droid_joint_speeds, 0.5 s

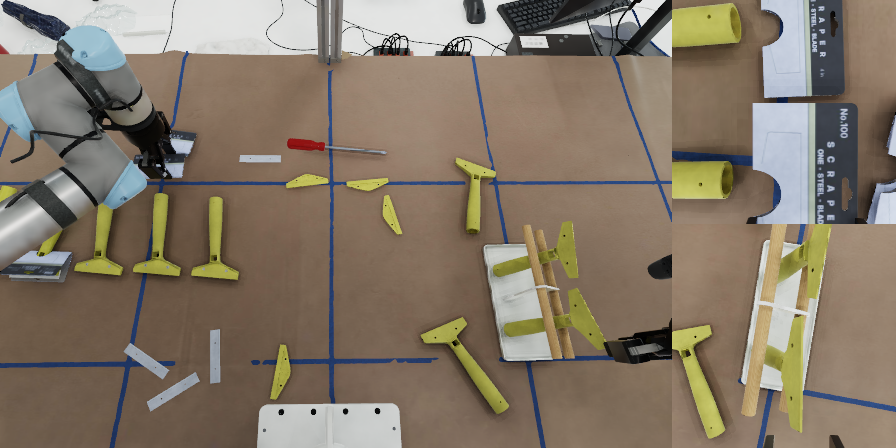R joints 26 -119 148 -78 106 62, 211 -429 225, 0 0 -100, 16 -99 0, 41. L joints -54 -125 -72 -102 -128 -136, 623 363 51, -5 1 -100, 100 2 -5, 64. Camera 188 6 779, 36 -2 -93, -2 -100 2

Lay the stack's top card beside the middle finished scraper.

[0.00, 0.00, 0.00, 0.00, 0.00, 0.00, 0.54, 0.03, -0.03, 0.11, -0.10, 0.00, -0.02, 0.42]
